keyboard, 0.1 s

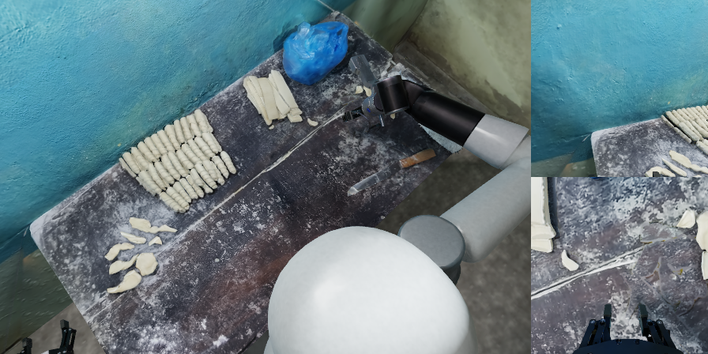R 274 925 568, -12 93 35, 95 1 30, 33. L -453 772 -50, -43 28 86, 89 0 45, 69. Camera 1021, 0 93 37, 100 0 0

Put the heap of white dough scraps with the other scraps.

R> d25 w13 k1 e6 x1
